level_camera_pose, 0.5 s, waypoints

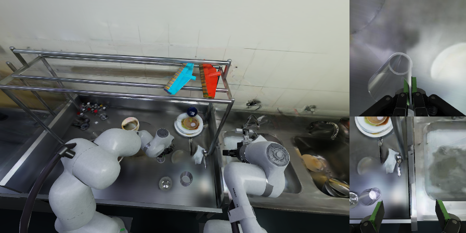R 327 698 369, 2 88 48, 100 0 -6, 87. L -66 1019 521, -3 99 11, 97 0 23, 6. Camera 1096, 1 74 67, 100 -2 0
R582674342502588548600500494087 L483755380497599511597500523006

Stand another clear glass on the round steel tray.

R582674342502588548600500494088 L432744386497599510597500523000
